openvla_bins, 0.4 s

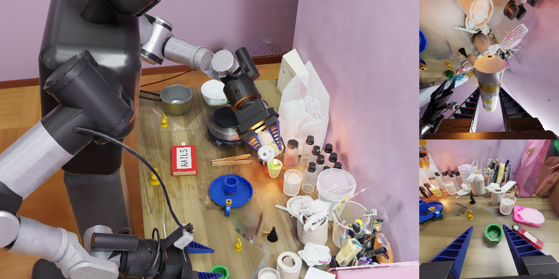R 13 299 1228, 90 9 42, 27 64 -72, 70. L 165 32 1329, 42 84 -35, 80 -52 -29, 40. Camera 1110, 0 -74 -67

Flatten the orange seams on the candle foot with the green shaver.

116 142 129 130 133 127 174 128 128 128 128 128 128 0
